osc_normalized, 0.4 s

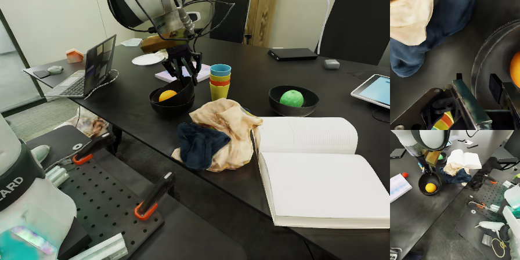R 534 143 129, 17 -21 -96, -35 90 -26, 40. Camera 47 -307 419, 60 53 -60, 65 -76 -2

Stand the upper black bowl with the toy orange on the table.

[0.011, -0.008, -0.041, 0.000, 0.000, 0.000, 0.09]
